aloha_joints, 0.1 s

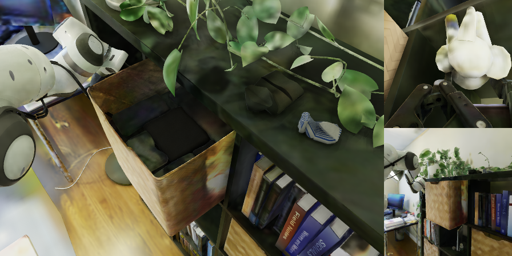R joints 32 37 7 -82 -48 119 91, 674 356 91, 47 -37 -80, 52 85 -9, 55. Camera 305 -297 778, 43 49 -76, 75 -66 0
[0.561, 0.643, 0.118, -1.437, -0.834, 2.084, 1.584, 0.62]

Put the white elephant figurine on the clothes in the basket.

[0.555, 0.614, 0.127, -1.451, -0.819, 2.069, 1.563, 0.17]
